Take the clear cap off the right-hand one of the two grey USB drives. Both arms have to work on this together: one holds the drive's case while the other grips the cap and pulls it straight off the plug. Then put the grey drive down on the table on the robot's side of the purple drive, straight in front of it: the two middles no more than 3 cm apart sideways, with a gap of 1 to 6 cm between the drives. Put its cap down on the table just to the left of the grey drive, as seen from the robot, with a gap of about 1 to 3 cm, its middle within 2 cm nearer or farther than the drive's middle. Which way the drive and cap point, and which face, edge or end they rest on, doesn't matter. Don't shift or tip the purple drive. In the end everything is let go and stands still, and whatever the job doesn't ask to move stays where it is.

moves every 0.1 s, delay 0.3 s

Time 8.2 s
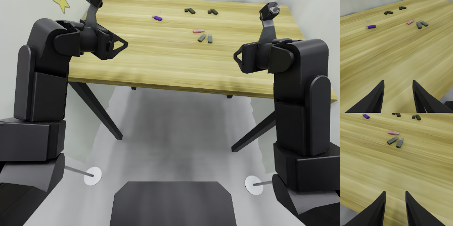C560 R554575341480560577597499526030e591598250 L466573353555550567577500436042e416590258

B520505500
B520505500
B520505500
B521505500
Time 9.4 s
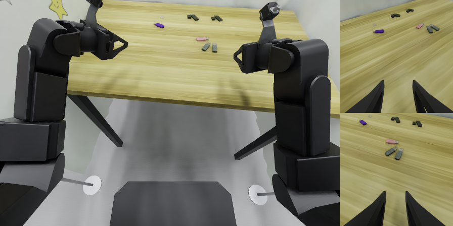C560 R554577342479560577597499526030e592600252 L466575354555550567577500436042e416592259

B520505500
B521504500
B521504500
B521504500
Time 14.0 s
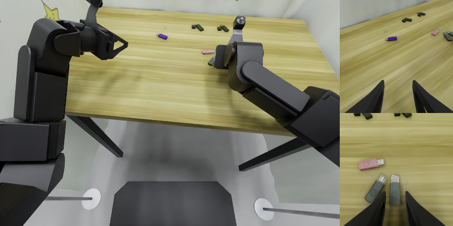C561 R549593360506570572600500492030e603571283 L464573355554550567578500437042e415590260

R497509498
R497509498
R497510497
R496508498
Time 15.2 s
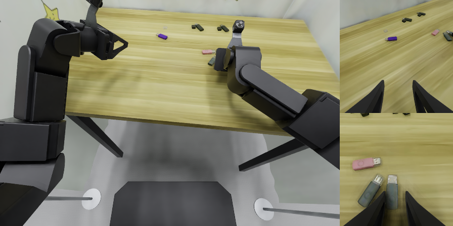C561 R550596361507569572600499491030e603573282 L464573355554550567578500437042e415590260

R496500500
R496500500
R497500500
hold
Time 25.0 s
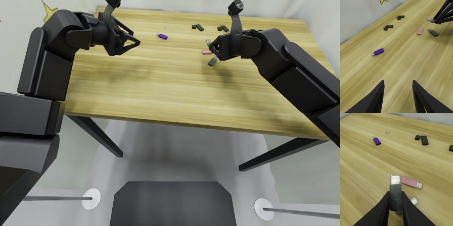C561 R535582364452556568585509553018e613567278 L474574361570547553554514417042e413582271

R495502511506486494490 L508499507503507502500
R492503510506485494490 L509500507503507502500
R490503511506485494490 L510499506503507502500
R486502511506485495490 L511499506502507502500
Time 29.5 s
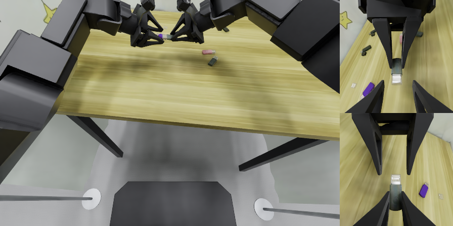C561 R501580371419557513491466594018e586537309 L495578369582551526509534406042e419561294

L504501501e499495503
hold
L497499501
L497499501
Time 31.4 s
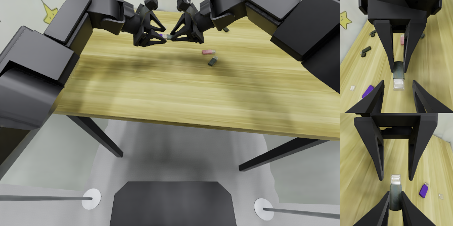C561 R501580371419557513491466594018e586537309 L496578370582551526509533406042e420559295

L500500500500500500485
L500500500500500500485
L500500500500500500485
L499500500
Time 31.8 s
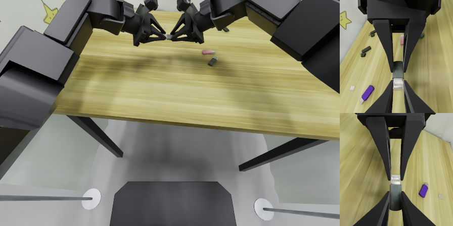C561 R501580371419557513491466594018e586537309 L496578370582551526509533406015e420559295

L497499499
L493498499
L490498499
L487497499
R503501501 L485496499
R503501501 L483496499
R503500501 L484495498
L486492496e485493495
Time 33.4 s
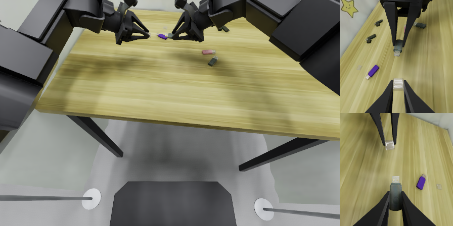C561 R502581375425563520502472596018e585538309 L482578371580553529516527405015e412556292

R484508508490514498490 L496514514491492499490
R484511505490513498490 L497515512491492498490
R484512504490513498490 L498515512491492498490
R485507500493507500490 L502510507494496499490
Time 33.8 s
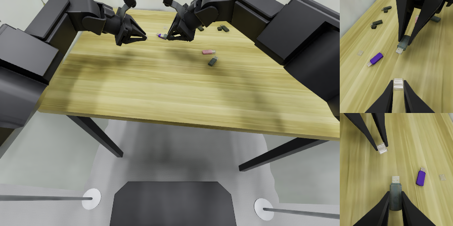C561 R498585379434571527522484596018e579541310 L478584376576556532528515405015e414556294

R487507499495505501490 L504509506496496499490
R491508501494508500490 L505508505496495498490
R490509499494508500490 L507511503495496498490
R487508497495505501490 L508511501496498498490
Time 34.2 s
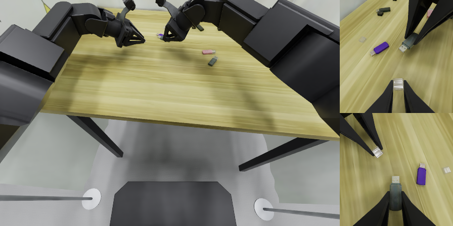C561 R495588381442576529536492593018e574543311 L475589381573559533537506407015e417555296

R487507496496502502490 L508509500497499498490
R490507497497502501490 L507509499
R492509498497502501490 L508510499
R492510497497502501490 L509511499498500499490
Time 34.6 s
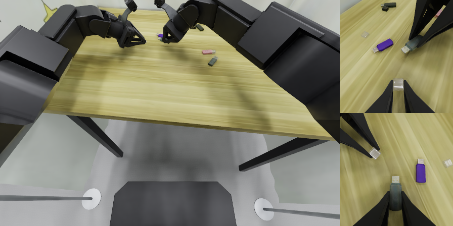C561 R495591383447579531545496589018e571545311 L476592382572560534542501409015e418555296

R491508496497502501490 L509510498
R491505495 L508506498
R491503496 L506505497
R491502496 L506504497
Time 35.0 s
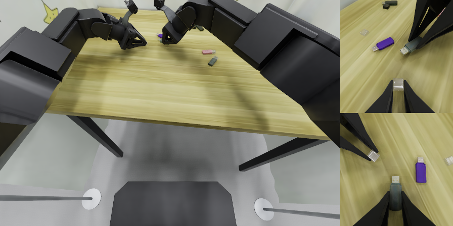C561 R495593383449580531549497587018e570545311 L476594383572560534543500410015e419556297

R491501496 L506504497
R491501496 L506504498
R493501497 L506504498
R497501498 L505504498
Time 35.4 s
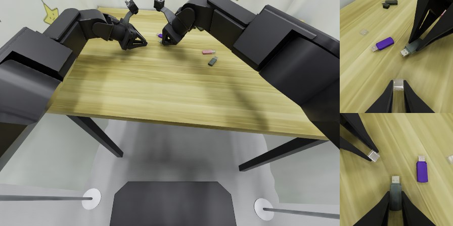C561 R494594383450581531549497587018e569546311 L477594383572560534544499410015e420556297

L503502498
hold
hold
hold
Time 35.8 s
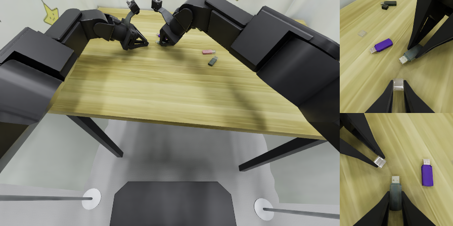C561 R492594382448580530548499587018e568546311 L478594383573560534543499410015e420556297

R501503500 L501501501
R501507500 L500502502501500500490
R501510500 L499506502
R501512500 L499507501
R500510500 L499507500
R499508499 L500504500
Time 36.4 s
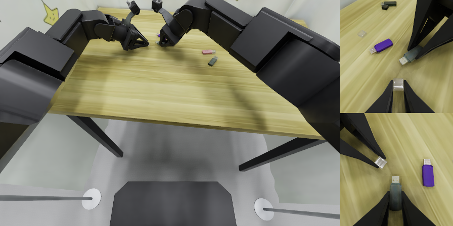C561 R492595382448580530549500587018e568547310 L478595383573559535543500410015e421556297

R499505499 L500503500
R500505499 L500503500
R500504499500499498517 L500503500500500501515
R500504499500499498517 L500503500500500501515
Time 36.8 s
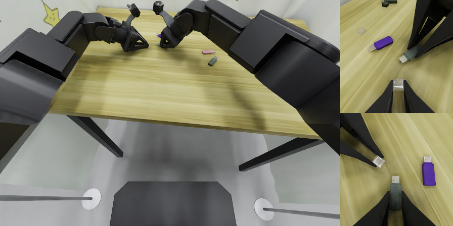C561 R493597383447579530550501587018e568547310 L478596383573559535543499410015e421556298

R499503500500499498515 L500503500500500501513
R498502499
hold
hold
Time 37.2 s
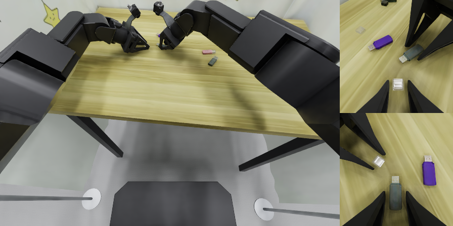C561 R493597383447580529549501587032e568547310 L478597383573560534543500410028e421556298

hold
R502490498 L497490498
R504478497 L494480496
R514465491 L487466492
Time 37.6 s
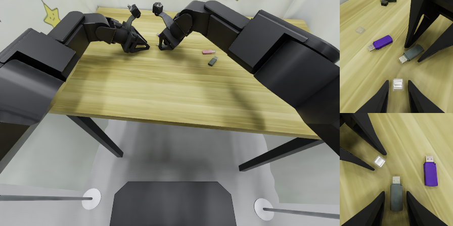C561 R492598382448580529549500587033e567547310 L478597383573560534543500410028e421556297

R529460488502500502500 L478459488503499499500
R544459488503501503500 L470465482
R545465484502502503500 L472468477503501499500
R533473482501500503500 L478472480503501499500
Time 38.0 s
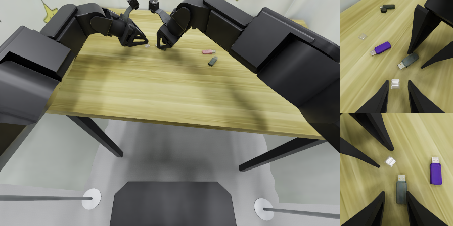C561 R493591378450583527547500588033e571547310 L476588381572561533543499410028e418556296

R525477483501499503500 L481476484
R515484492 L490485490
R511490498 L495494495
R508496500 L498498498
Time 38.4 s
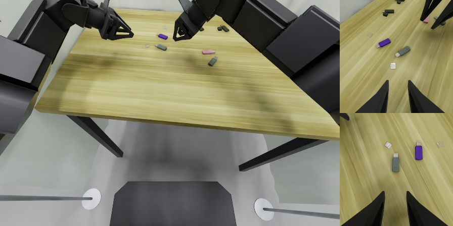C561 R506580373450582528548499588033e587547306 L467578374572561534543499410028e408558289

R508496500 L498498498
R508497500 L498497498
R508498501 L498498498
R506499501 L498498498
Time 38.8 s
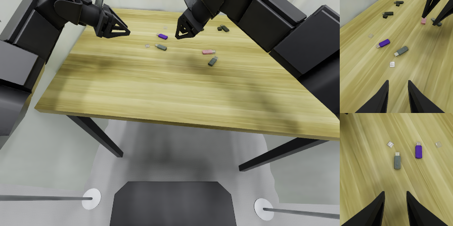C561 R508578371449581528547499588033e590547305 L465576373572560534543500410028e406558287

R502499500 L497499499
L498499500
hold
hold
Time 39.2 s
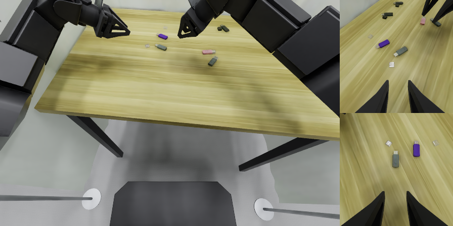C561 R510577371449581529548499588033e591547304 L465575372572560535543501410028e406558287

hold
hold
hold
hold
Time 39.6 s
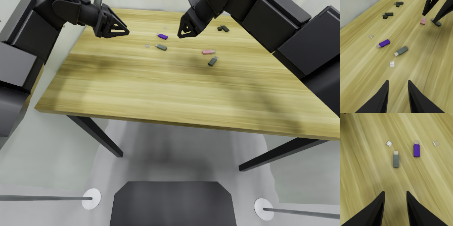C561 R510577371448581529548499588033e591547304 L465575372572560535543501410028e405558287

hold
hold
hold
hold
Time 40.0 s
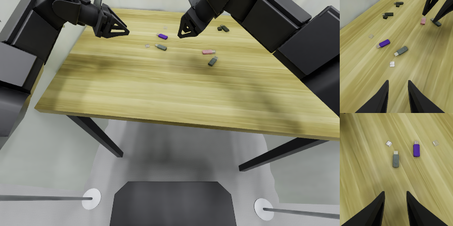C561 R510577371448581529548499588033e591547304 L465575372572560535543501410028e405558287

hold
hold
hold
hold
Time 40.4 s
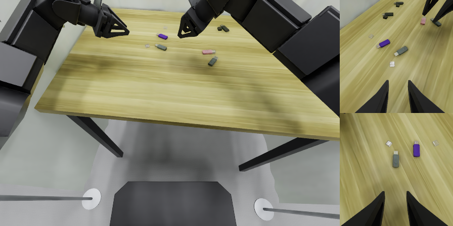C561 R510577371448581529548499588033e591547304 L465575372572560535543501410028e405558287

done
